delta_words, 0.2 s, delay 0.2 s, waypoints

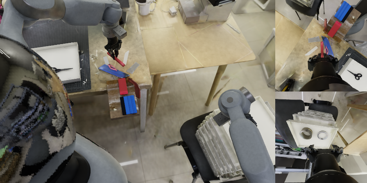R 464 851 394, 51 82 26, -44 0 90, 101. L -121 888 750, 0 100 0, -72 0 -69, 16. Camera 950, 0 86 52, 100 0 0

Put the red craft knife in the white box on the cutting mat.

R right 0 tipaway 0 open 1 L left 10 up 2 away 2 tipaway 0 close 16
